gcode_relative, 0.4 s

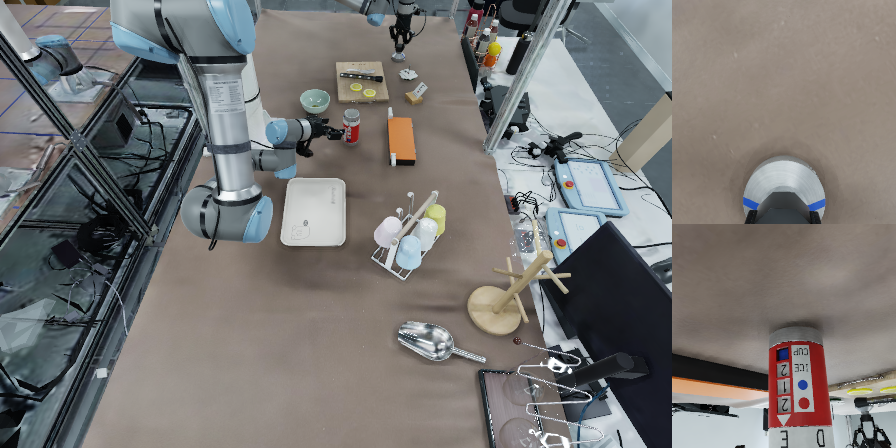R 353 -52 127, 61 67 -42, -73 68 0, 87. L 643 685 68, 1 2 -100, 85 -52 0, 38. Camera 413 -1138 1000, -3 58 -81, 100 6 0

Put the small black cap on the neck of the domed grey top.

T1 G91 G1 X0.0 Y0.0 Z0.0 A0.0 B0.0 C0.0 S87.4
T2 G91 G1 X0.1 Y0.3 Z-3.2 A0.0 B0.0 C0.0 S0.0
